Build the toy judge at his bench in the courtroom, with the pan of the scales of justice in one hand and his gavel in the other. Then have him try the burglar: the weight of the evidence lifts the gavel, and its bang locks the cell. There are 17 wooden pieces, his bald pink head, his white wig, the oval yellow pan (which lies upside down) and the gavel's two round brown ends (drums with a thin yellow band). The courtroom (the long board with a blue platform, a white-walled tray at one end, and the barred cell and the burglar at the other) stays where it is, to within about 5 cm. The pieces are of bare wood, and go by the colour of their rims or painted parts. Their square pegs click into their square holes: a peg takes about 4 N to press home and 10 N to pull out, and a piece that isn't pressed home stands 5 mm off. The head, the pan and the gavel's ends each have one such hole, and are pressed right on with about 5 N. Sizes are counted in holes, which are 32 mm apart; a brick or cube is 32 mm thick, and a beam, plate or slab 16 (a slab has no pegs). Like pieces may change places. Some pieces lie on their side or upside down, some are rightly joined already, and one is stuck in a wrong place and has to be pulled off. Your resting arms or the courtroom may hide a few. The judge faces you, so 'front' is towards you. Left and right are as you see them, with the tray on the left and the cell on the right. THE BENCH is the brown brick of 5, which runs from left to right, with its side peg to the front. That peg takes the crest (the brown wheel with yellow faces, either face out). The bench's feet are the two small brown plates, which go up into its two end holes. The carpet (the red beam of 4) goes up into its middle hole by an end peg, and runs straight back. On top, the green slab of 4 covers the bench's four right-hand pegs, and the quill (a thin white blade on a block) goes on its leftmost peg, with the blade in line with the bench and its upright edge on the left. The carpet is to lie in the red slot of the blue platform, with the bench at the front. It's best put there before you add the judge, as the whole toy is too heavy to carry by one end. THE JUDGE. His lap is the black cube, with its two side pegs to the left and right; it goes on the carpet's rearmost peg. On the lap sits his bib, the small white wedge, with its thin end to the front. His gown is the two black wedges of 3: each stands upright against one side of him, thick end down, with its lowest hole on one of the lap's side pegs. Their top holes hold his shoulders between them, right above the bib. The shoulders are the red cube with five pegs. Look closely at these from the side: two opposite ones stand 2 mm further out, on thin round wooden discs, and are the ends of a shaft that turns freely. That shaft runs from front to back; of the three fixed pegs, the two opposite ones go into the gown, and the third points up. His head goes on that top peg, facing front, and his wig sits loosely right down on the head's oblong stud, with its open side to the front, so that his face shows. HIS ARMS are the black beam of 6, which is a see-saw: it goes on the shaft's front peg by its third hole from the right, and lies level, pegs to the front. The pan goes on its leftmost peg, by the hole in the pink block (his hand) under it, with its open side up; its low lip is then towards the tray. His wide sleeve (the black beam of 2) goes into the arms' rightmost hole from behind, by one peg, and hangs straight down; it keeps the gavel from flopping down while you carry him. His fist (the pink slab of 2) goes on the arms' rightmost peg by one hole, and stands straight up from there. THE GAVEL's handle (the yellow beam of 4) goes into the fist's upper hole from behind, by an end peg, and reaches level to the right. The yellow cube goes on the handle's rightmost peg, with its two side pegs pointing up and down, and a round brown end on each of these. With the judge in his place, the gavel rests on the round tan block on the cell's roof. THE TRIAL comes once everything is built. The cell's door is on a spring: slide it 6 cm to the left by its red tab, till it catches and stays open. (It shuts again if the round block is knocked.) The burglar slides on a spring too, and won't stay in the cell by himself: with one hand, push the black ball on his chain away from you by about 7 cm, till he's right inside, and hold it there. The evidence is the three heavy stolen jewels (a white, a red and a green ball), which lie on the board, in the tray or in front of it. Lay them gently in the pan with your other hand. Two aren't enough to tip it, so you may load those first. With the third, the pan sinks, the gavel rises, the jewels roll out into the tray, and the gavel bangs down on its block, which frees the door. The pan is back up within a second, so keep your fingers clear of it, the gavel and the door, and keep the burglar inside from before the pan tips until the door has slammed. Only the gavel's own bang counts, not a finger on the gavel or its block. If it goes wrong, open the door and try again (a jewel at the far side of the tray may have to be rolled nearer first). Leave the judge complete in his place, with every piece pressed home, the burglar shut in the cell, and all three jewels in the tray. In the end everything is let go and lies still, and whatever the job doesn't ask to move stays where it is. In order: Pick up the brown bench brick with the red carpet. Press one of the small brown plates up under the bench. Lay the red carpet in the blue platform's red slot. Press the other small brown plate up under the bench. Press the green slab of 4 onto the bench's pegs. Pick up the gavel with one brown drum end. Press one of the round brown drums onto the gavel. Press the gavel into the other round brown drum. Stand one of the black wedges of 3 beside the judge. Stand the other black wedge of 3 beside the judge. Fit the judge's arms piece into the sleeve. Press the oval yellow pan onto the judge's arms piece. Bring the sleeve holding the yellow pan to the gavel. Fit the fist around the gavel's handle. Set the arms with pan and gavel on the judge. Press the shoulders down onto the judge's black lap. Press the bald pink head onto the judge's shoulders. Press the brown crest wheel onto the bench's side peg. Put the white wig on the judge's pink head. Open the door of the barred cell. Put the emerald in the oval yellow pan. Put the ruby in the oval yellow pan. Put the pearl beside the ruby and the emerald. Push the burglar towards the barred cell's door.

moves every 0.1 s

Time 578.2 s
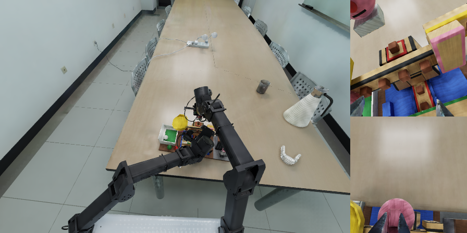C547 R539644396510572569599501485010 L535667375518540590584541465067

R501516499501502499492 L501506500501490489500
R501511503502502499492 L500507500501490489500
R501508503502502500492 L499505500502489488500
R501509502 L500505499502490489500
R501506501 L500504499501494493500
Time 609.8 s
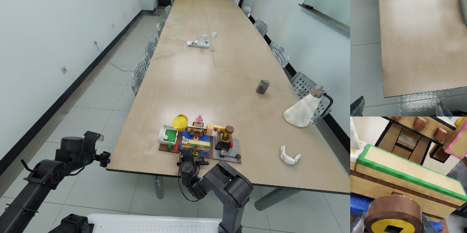C547 R534690361527525593591461484052 L423655340517572567596501473067

R500500504
R500500504
R500500503
R499501502
hold
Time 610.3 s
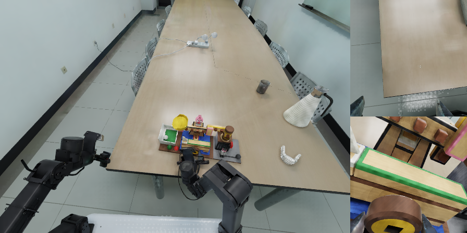C547 R534690362527525593591462484052 L423655340517572567596501473067

R501500501
R502499501
R501497501
R499495501
R498497501
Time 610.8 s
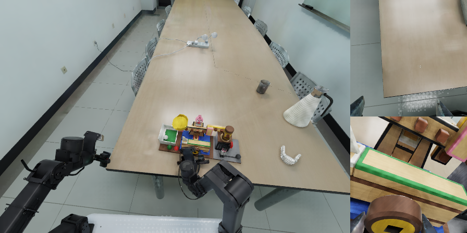C547 R534690363526526593591461485052 L423655340517572567596501473067

R497499502
R499499502
R501500502
R502499501
R503497500
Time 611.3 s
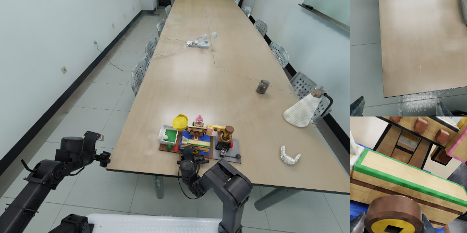C547 R534690363526525593591462484052 L423655340517572567596501473067

R501495500
R499494501
R498496501
R497498501
R499499501
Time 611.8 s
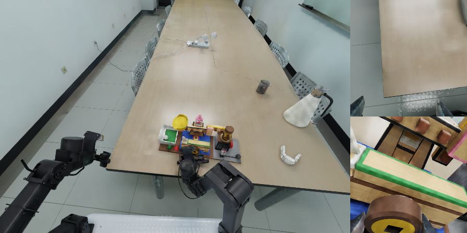C547 R534690363527526593591461485052 L423655340517572567596501473067

R501501501
R502499504502500502490
R502497506502500502490
R501497504
R501496506502501501490
